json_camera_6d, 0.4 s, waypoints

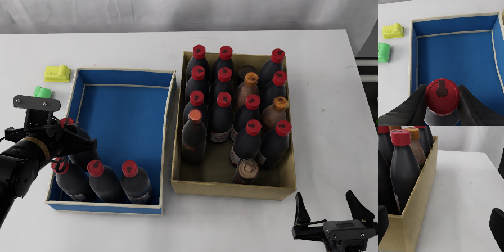R 284 152 711, -4 -74 67, 100 -5 1, 100. L -248 2 692, 7 -31 95, 99 14 -2, 31. Camera 865, 1 -46 -89
{"right": {"position": [0.284, 0.152, 0.711], "rotation": [-0.022, -0.668, -0.743, 0.999, -0.046, 0.012], "gripper": 0.100}, "left": {"position": [-0.248, 0.002, 0.692], "rotation": [0.128, -0.941, -0.313, 0.990, 0.143, -0.023], "gripper": 0.031}}

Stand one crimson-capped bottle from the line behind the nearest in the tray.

{"right": {"position": [0.284, 0.152, 0.711], "rotation": [-0.023, -0.668, -0.744, 0.999, -0.047, 0.011], "gripper": 0.100}, "left": {"position": [-0.265, 0.011, 0.717], "rotation": [0.091, -0.936, -0.340, 0.993, 0.111, -0.040], "gripper": 0.000}}
